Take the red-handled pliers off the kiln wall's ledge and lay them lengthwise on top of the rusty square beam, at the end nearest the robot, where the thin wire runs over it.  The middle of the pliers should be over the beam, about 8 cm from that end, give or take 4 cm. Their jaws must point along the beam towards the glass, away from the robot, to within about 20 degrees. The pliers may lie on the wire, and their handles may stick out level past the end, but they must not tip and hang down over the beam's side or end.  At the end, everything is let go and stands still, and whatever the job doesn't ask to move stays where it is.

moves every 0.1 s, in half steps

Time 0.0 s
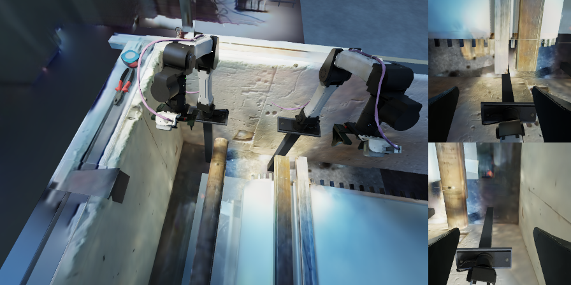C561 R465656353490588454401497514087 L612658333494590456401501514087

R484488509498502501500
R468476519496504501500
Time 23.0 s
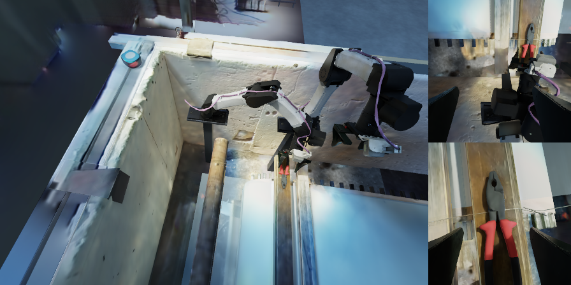C561 R587731343474555420404495528078 L612658333494590456401501514087

R525382488490500476500
R524410490491500480500
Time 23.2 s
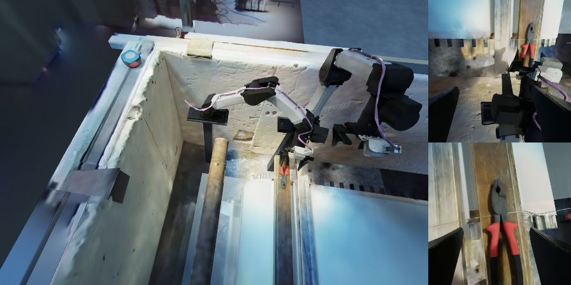C561 R588725342476554419404499528078 L612658333494590456401501514087

R520434491493500485500
R517452495496500489500
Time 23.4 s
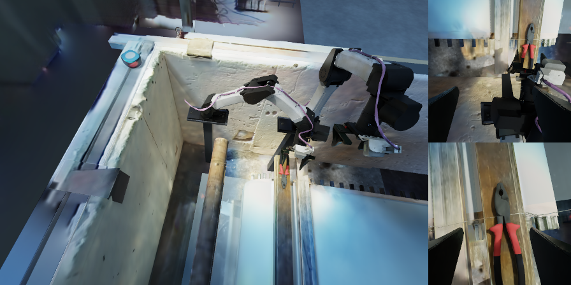C561 R588723342477554419404501528078 L612658333494590456401501514087

R515458493497500490500
R517458493496500489500
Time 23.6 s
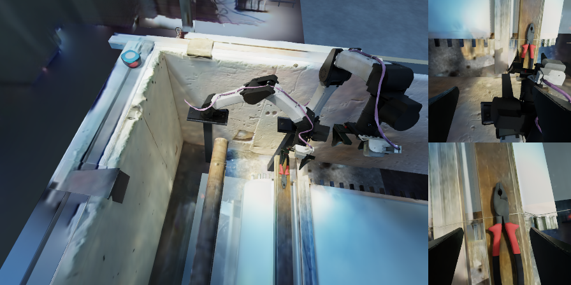C561 R588723342477554419404500528078 L612658333494590456401501514087

R517458493496500489500
R513464496497500490500
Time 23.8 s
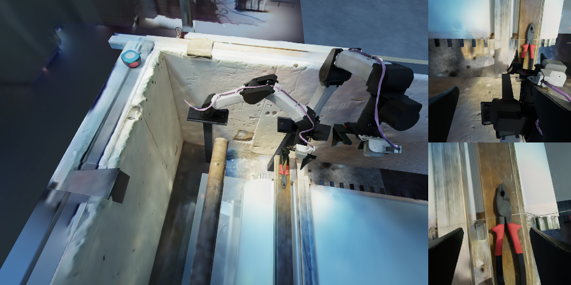C561 R589721342478554419404502528078 L612658333494590456401501514087

R510470497498500492500
R506484498
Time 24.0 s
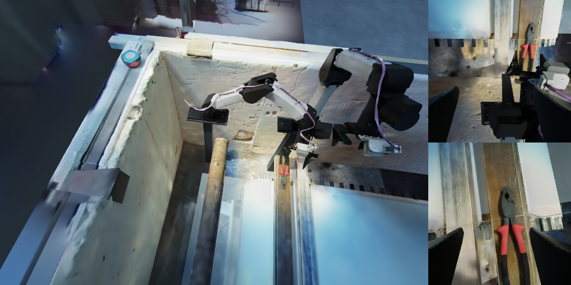C561 R590718341479554418404505528078 L612658333494590456401501514087

R500496500
R498504501
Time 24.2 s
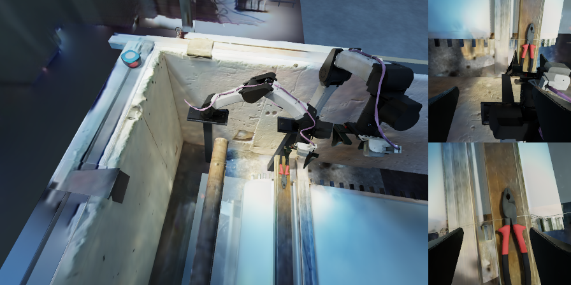C561 R591717341480554418404506528078 L612658333494590456401501514087

R498506501
R498504501
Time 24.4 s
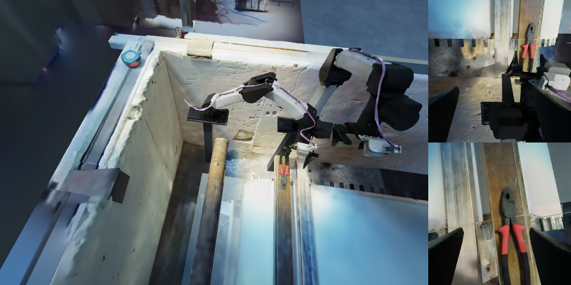C561 R590718341480554418404506527078 L612658333494590456401501514087

R498504501
R498504501
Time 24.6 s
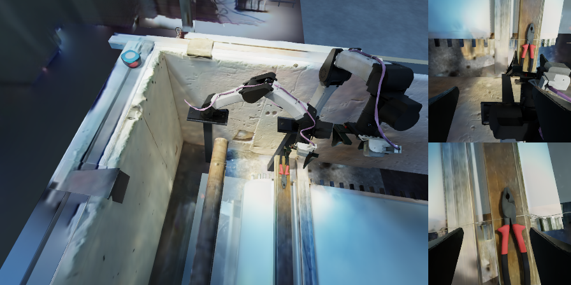C561 R590718341480554418404506527078 L612658333494590456401501514087

R498504501
R498504501
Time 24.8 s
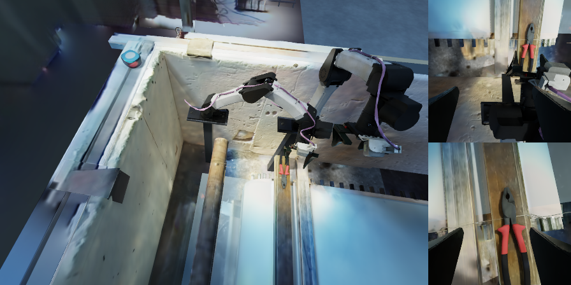C561 R590718341480554418404506527078 L612658333494590456401501514087

R498504501
R498504501
